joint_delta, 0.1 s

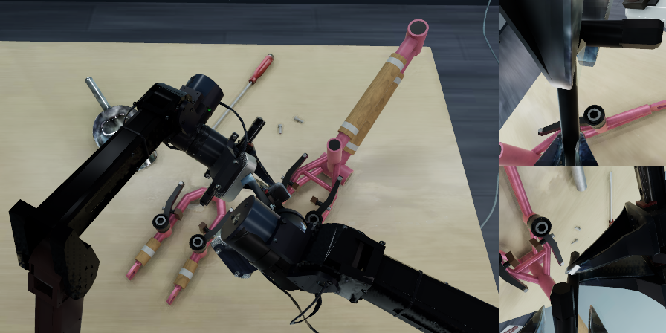R joints 62 84 86 -60 40 -74, 267 -50 254, 73 6 -68, 55 55 63, 30. L joints -30 122 118 -75 62 120, 318 -41 217, -36 -82 -45, -59 57 -58, 11. Camera -11 -6 849, 50 0 -86, 0 -100 0

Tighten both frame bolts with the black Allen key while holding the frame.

R489501491526490484499 L500500500500500500489
